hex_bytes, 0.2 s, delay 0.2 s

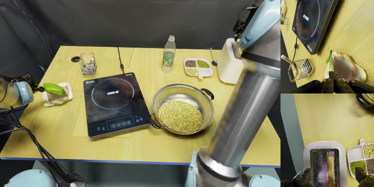R 521 480 777, 0 100 0, -98 0 19, 88. L -434 588 549, 46 71 54, -46 71 -53, 2. Camera 723, 1 74 67, 100 -1 0

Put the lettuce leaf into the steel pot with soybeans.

8008008008008008000007FF8057FC800800800FFA
